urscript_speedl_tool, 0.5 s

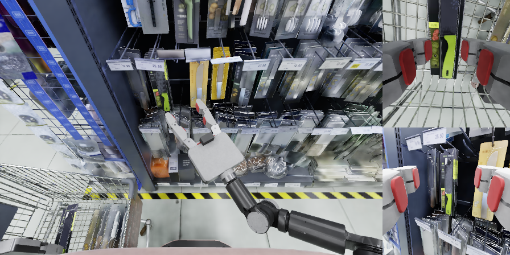R -38 470 471, -50 -18 85, 86 -1 50, 106. L -633 957 81, 10 99 4, 98 -11 17, 60. Base. Camera 1458, -2 77 64, 100 2 0

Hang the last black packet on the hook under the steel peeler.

speedl(in_tool([0.000, 0.000, 0.000, 0.00, 0.00, 0.00]), a=5) # right
rq_move(0) # right
speedl(in_tool([-0.007, 0.000, 0.054, 0.00, -0.02, -0.01]), a=5) # left
rq_move(111) # left
set_base([0.000, 0.000, 0.000])
